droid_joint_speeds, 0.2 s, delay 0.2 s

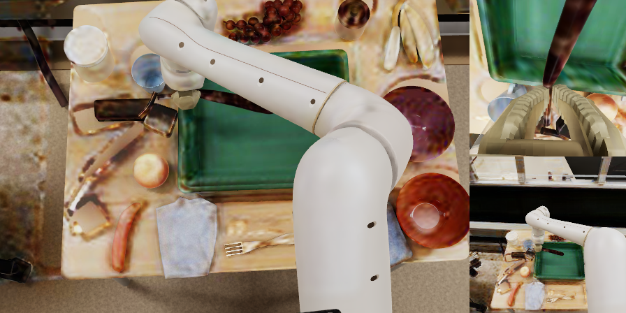R joints 0 55 56 62 -41 80 -43, 641 18 108, 1 0 -100, -100 -4 -1, 11. Camera 154 -20 1323, 28 -3 -96, -10 -99 0

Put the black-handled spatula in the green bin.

[-0.07, 0.01, -0.03, -0.05, 0.02, 0.00, -0.06, 1.00]
